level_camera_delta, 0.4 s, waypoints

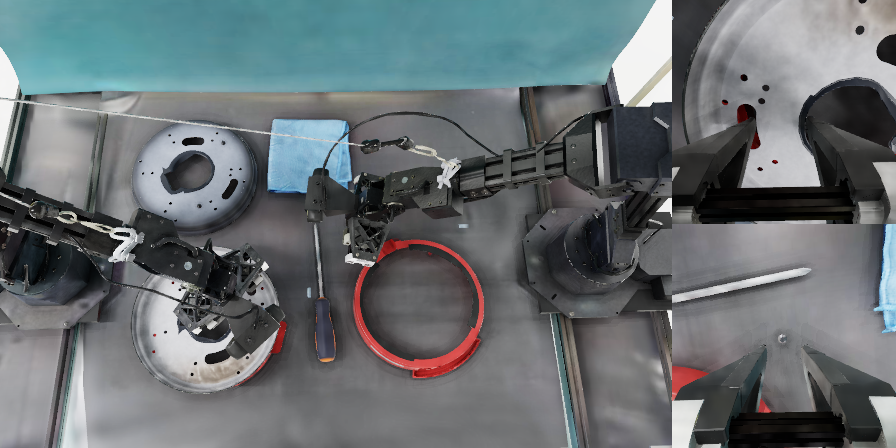R 33 920 321, -30 95 4, 11 0 99, 25. L -163 903 198, 7 100 4, -72 8 -69, 39. Camera 958, 1 94 34, 100 -1 0

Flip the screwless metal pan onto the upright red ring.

R500500500500500500499 L502504500500500497461
